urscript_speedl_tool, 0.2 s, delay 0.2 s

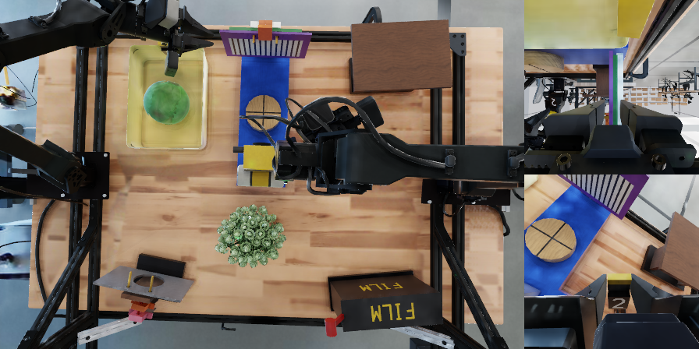R 115 572 132, 0 80 60, 85 -31 42, 24. L -128 610 316, 89 45 -4, 4 0 100, 14. Camera 737, -2 100 3, 100 2 0

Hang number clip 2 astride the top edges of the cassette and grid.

speedl(in_tool([0.129, -0.019, 0.033, -0.19, 0.43, 0.52]), a=5) # right
rq_move(255) # right
speedl(in_tool([0.000, 0.000, 0.000, 0.00, 0.00, 0.00]), a=5) # left
rq_move(209) # left
